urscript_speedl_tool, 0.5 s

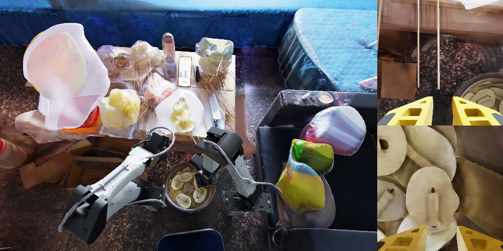R 79 1069 238, -12 99 -7, 96 13 26, 25. L -142 879 341, 0 88 47, 100 -1 2, 17. Camera 1363, 0 88 48, 100 0 0

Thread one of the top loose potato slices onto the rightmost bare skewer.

speedl(in_tool([0.000, 0.001, 0.000, 0.00, 0.00, 0.00]), a=5) # right
rq_move(188) # right
speedl(in_tool([0.001, 0.000, 0.026, 0.00, 0.00, 0.00]), a=5) # left
rq_move(211) # left
